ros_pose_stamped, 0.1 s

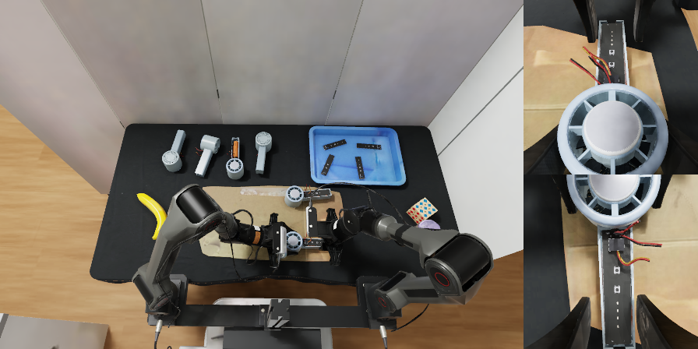R 153 -151 59, -1 24 -97, 100 -1 -1, 30. L 158 -64 31, 0 -85 -52, -100 0 0, 59. Camera -110 30 1013, 46 1 -89, 2 -100 0
right_pose: {position: {x: 0.1531, y: -0.1507, z: 0.0590}, orientation: {x: -0.707, y: -0.697, z: -0.082, w: 0.088}}
right_gripper: {position: 0.0302}
left_pose: {position: {x: 0.1576, y: -0.0644, z: 0.0314}, orientation: {x: 0.616, y: -0.617, z: 0.346, w: 0.347}}
left_gripper: {position: 0.0589}

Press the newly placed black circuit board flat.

right_pose: {position: {x: 0.1568, y: -0.1496, z: 0.0639}, orientation: {x: -0.707, y: -0.696, z: -0.087, w: 0.085}}
right_gripper: {position: 0.0300}
left_pose: {position: {x: 0.1576, y: -0.0642, z: 0.0316}, orientation: {x: 0.616, y: -0.617, z: 0.346, w: 0.347}}
left_gripper: {position: 0.0177}
